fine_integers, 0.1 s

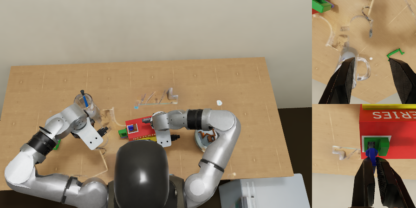R 273 -46 139, 34 6 -94, -17 99 0, 6. L 221 204 203, 6 6 -100, -65 76 1, 43. Camera -42 -15 1046, 39 -3 -92, -4 -100 1
27344,-4609,13877,-2328,27777,490,567,22090,20359,20281,-10597,28799,541,4324

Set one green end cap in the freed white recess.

27266,-4618,13481,-2362,27794,490,0,22074,20370,20260,-10592,28792,549,4388
